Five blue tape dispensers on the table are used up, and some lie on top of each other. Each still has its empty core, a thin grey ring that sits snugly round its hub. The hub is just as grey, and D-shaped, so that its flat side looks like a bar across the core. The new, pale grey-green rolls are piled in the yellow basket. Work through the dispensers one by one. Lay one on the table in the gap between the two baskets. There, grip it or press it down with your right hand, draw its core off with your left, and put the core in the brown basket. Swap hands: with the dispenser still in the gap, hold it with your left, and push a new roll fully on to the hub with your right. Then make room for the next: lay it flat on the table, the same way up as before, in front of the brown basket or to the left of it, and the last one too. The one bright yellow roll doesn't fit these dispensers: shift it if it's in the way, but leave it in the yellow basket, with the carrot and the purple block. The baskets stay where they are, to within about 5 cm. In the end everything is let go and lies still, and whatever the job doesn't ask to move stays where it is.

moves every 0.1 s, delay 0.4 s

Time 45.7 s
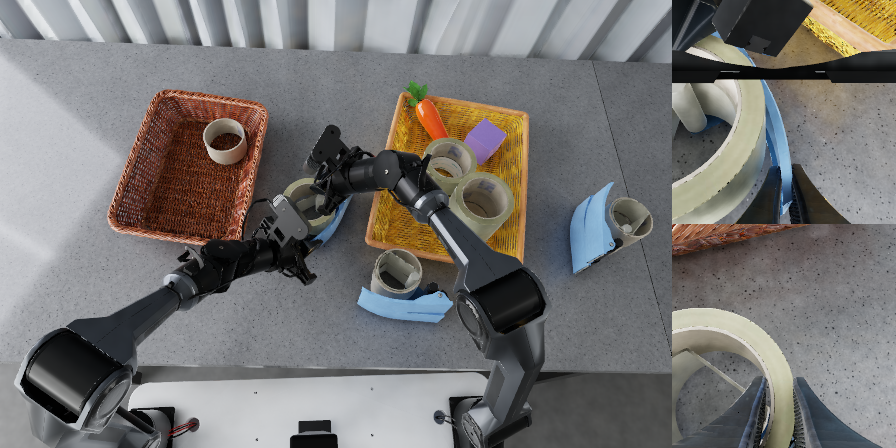C567 R500701354443577529544499590014 L502708325562563546561496421005

R500500500
hold
hold
hold
hold
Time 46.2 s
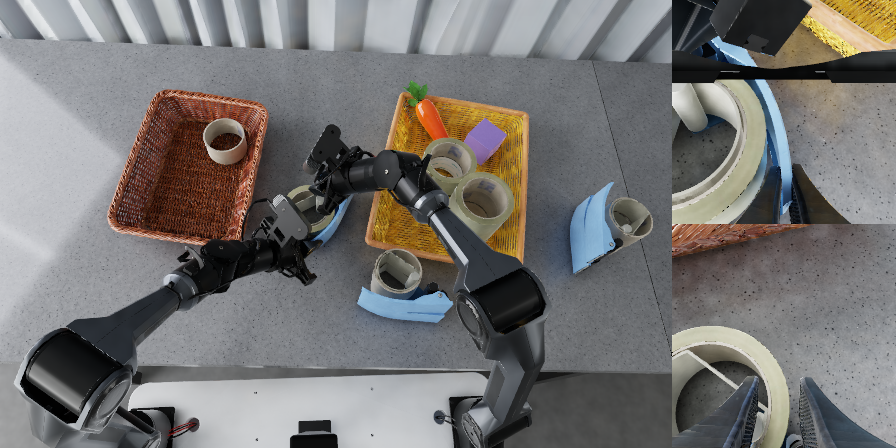C567 R500701354443576530545499590021 L502708325562563546561496421005

R502494501
R503487503
R504492506
R505501508
R504517505
R502529502
R500528501
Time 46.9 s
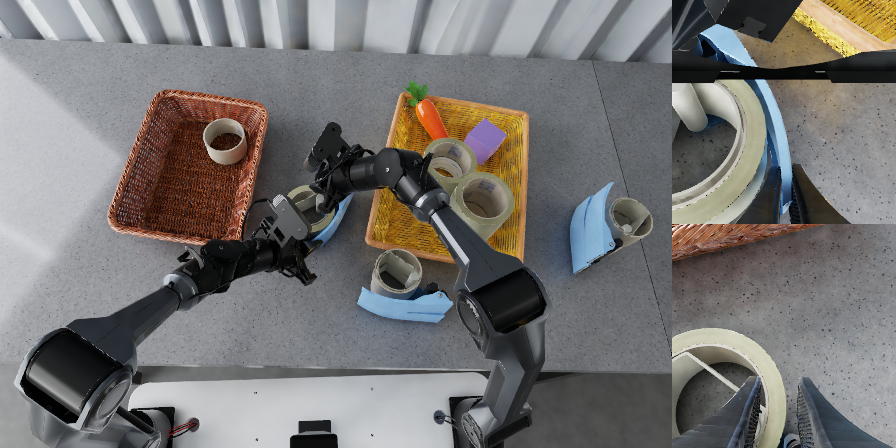C567 R501699355442576530545499589020 L502708325562563546561496421005

R499523500
R499514500
R500513498
R502503497
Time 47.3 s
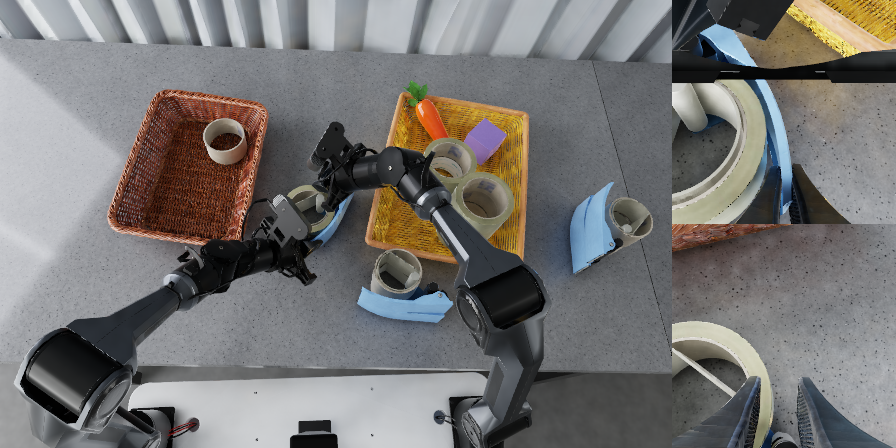C567 R502703356442576530545498590020 L502708325562563546561496421005

R504492495497499498500
R511485492497499498500
R517478489
R516477491
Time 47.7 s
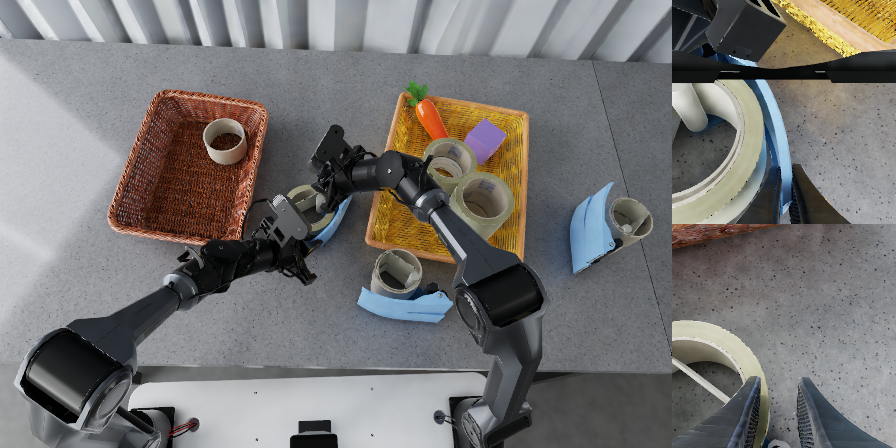C567 R501704357442575532545497589020 L502708325562563546561496421005

R513482492
R507492493
R504498495
R502502496
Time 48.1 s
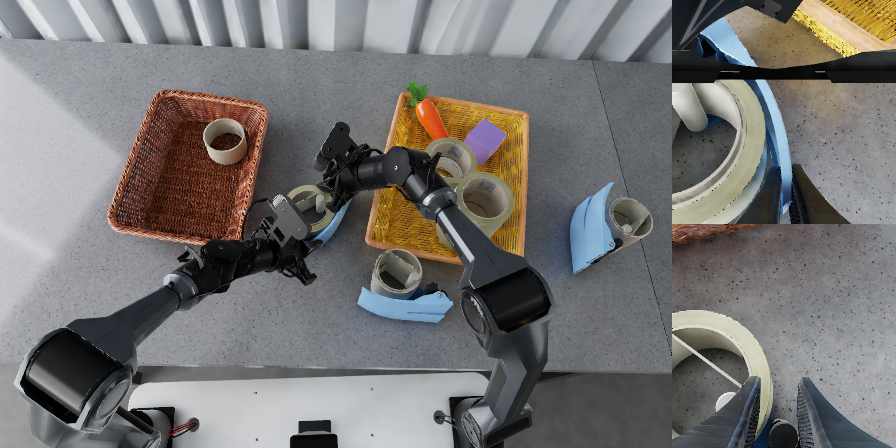C567 R505699355442576530545498589020 L502708325562563546561496421005

R501503496
R501503496
R501502496
R501502497
